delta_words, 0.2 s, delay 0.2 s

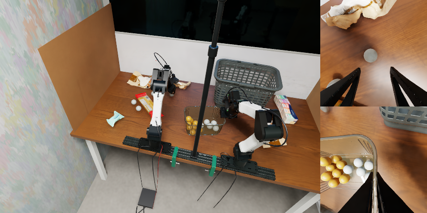R 413 901 899, -13 85 52, 99 13 3, 7. L 88 948 1212, 27 91 33, 72 4 -69, 60. Camera 1022, 0 68 74, 100 0 0

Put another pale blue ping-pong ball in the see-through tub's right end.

R right 1 down 3 near 2 tipnear 1 close 7 L right 1 down 22 away 18 tipaway 0 open 1
